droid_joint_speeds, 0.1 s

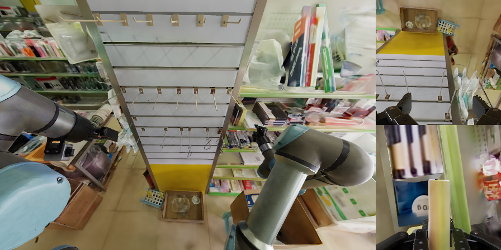R joints 52 -40 109 -250 -53 -80, 713 -457 25, 100 -2 0, 0 16 -99, 27. L joints 73 -126 112 -104 -82 -16, 378 337 269, 48 1 -88, -2 100 0, 88. Camera 75 27 615, 74 0 -67, 0 -100 1

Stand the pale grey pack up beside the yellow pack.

[0.02, -0.18, 0.06, 0.16, -0.01, 1.10, 1.00, 0.00, 0.00, 0.00, 0.00, 0.00, 0.00, 0.00]
